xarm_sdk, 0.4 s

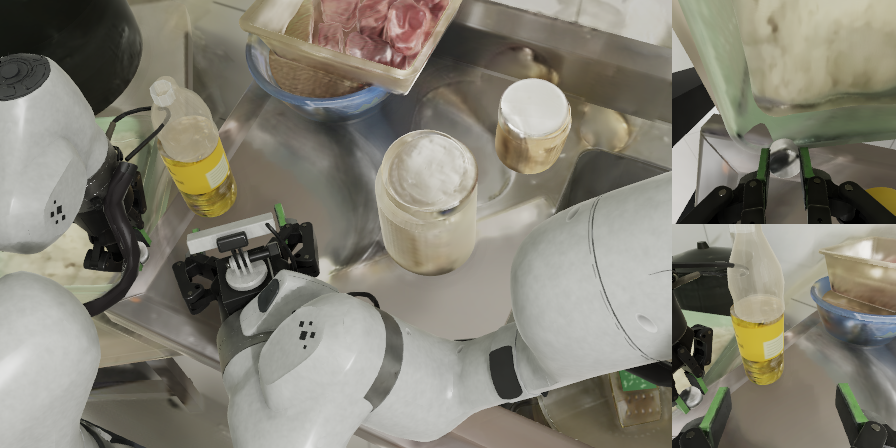R 325 358 122, 73 61 -29, 64 -76 1, 91. L 286 512 20, 0 0 -100, 98 22 1, 30. Camera -13 -6 891, 42 29 -86, 41 -91 -11
right.set_servo_cartesian([325.3, 358.1, 122.3, 178.4, -73.2, 41.6])
right.set_gripper_position(848)
left.set_servo_cartesian([286.3, 512.2, 20.2, 179.7, -0.1, 102.8])
left.set_gripper_position(277)

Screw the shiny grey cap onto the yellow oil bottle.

right.set_servo_cartesian([325.5, 358.2, 122.5, 178.4, -73.3, 41.6])
right.set_gripper_position(850)
left.set_servo_cartesian([284.7, 511.6, 20.5, 179.9, -0.2, 102.8])
left.set_gripper_position(81)
